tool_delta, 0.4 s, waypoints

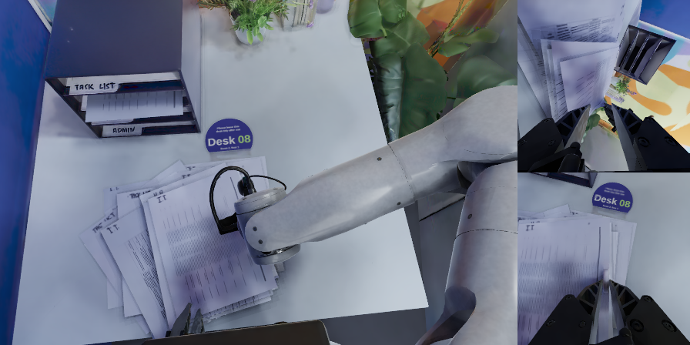R -18 751 194, -11 94 31, 95 0 32, 9. L -118 743 1, 12 30 95, -39 -86 32, 33. Camera 853, 0 93 36, 100 0 0

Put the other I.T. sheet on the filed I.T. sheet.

R499493458497502527491 L499485478506500503501
